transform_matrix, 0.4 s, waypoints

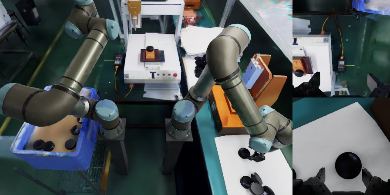R -167 -587 59, 6 21 -98, 90 -44 -4, 70. L 377 271 436, 47 1 -88, 0 100 2, 88. Camera -562 -6 998, 64 0 -76, 1 -100 1
right matrix: 0.441 0.895 0.063 -0.167 0.871 -0.444 0.211 -0.587 0.217 -0.038 -0.976 0.059; gripper: 0.070
left matrix: -0.880 0.000 0.474 0.377 0.007 1.000 0.013 0.271 -0.474 0.015 -0.880 0.436; gripper: 0.088

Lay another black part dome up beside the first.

right matrix: 0.337 0.855 -0.395 -0.330 0.941 -0.301 0.153 -0.630 0.012 -0.423 -0.906 0.103; gripper: 0.082
